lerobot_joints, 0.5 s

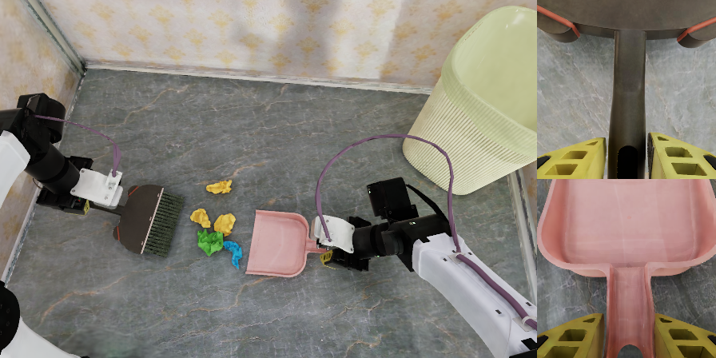R joints 18 102 60 -35 -34 -64, 297 -105 42, 0 59 -81, 100 -5 -4, 25. L joints 17 110 92 -75 -2 108, 337 390 95, -7 3 -100, -100 4 7, 23. Camera 142 -1 757, 39 4 -92, 9 -100 0
{"right_j1.pos": 17.9, "right_j2.pos": 101.7, "right_j3.pos": 59.6, "right_j4.pos": -34.6, "right_j5.pos": -34.0, "right_j6.pos": -64.2, "right_grip.pos": 26, "left_j1.pos": 17.2, "left_j2.pos": 110.1, "left_j3.pos": 92.4, "left_j4.pos": -74.9, "left_j5.pos": -2.4, "left_j6.pos": 107.6, "left_grip.pos": 25}

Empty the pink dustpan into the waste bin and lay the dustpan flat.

{"right_j1.pos": 17.9, "right_j2.pos": 102.0, "right_j3.pos": 59.1, "right_j4.pos": -33.9, "right_j5.pos": -33.5, "right_j6.pos": -63.9, "right_grip.pos": 0, "left_j1.pos": 16.7, "left_j2.pos": 109.6, "left_j3.pos": 91.8, "left_j4.pos": -75.0, "left_j5.pos": -4.4, "left_j6.pos": 107.0, "left_grip.pos": 0}
